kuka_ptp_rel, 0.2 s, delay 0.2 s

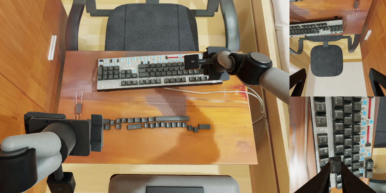R joints -51 36 -63 -89 -3 29 -48, 521 -89 90, 20 26 -94, 97 5 22, 15. L joints 46 78 109 -142 22 -68 -92, 277 247 350, 57 1 -82, 2 100 2, 89. Camera 148 95 852, 34 2 -94, 2 -100 -1

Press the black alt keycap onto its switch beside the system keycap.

R: PTP_REL {A1 0.37, A2 -9.16, A3 7.55, A4 15.52, A5 -7.83, A6 -8.03, A7 -3.53}
R: GRIP(8.0)
